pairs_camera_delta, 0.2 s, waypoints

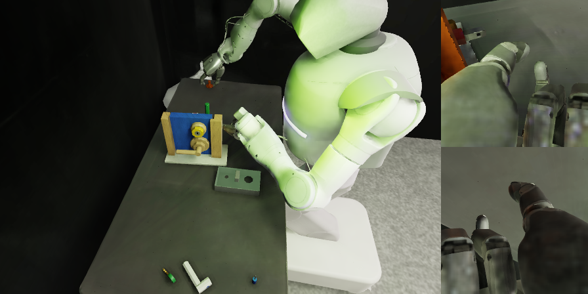R -60 -341 1370, -15 58 80, 99 11 10, 45, tips -55 -63 201, -52 -116 200, -29 -73 101, -9 -76 96, 11 -84 87. L 1 -99 1130, -76 -43 48, 50 9 86, 18, tips -43 82 193, -43 109 193, -23 80 98, -2 81 92, 15 86 84. Camera 826, 0 -70 -72

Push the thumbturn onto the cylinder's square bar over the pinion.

R: position x=+0 y=-9 z=+12 rotation rx=+1.1 ry=+0.1 rz=+0.0 grip=+2 index index_x=+0 index_y=+0 index_z=+0 | L: rotation rx=+0.0 ry=+0.1 rz=+0.0 grip=+1 thumb thumb_x=+0 thumb_y=+1 thumb_z=+0 index index_x=+0 index_y=+0 index_z=+0 middle middle_x=+0 middle_y=+0 middle_z=+0
